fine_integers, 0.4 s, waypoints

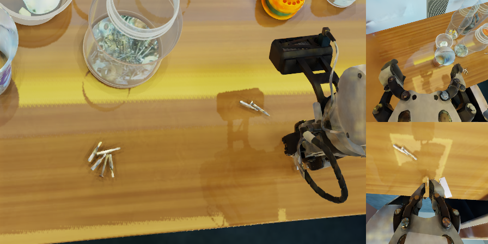R 285 -157 28, 1 1 -100, 15 -99 -1, 9. L 358 335 218, 79 -24 -57, -27 -96 2, 120. Camera 138 193 847, 21 -23 -95, -5 -97 22
28479,-15700,2776,-31227,-2378,-101,859,35808,33508,21763,26334,-3527,13799,12020

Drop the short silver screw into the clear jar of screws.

28444,-15811,2839,-28011,-14240,-50,820,35808,33508,21763,26334,-3527,13799,12020
